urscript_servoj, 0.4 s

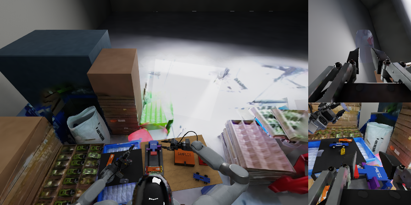R joints 3 35 -62 80 66 20 -47, 523 -64 329, 19 96 -22, 98 -19 4, 46. L joints 64 -33 3 -100 75 8 -46, 475 170 388, 69 -64 34, 57 20 -80, 25. Camera -68 -8 1436, 71 1 -71, 1 -100 0
servoj([0.0528, 0.6110, -1.0835, 1.3909, 1.1483, 0.3521, -0.8200]) # right
rq_move(137) # right
servoj([1.1239, -0.5749, 0.0464, -1.7394, 1.3060, 0.1464, -0.7954]) # left
rq_move(189) # left

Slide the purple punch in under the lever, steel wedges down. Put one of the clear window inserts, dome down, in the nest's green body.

servoj([0.0277, 0.7008, -1.0468, 1.2238, 1.1699, 0.4749, -0.9969]) # right
rq_move(136) # right
servoj([0.8301, -0.6766, 0.1461, -1.5042, 1.6441, 0.0658, -0.9553]) # left
rq_move(220) # left
